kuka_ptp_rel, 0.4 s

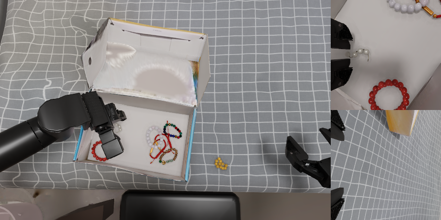R joints 23 -15 -33 -154 -7 73 39, 372 -345 188, 79 19 -59, 25 -97 2, 82. L joints -83 53 -108 -101 -23 -10 -66, 423 234 42, 6 5 -100, -41 91 2, 18. Camera 292 9 856, 20 5 -98, 1 -100 -5

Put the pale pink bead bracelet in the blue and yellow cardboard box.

L: PTP_REL {A1 -2.13, A2 1.86, A3 2.16, A4 -6.17, A5 3.78, A6 5.56, A7 -4.92}
L: GRIP(19.2)
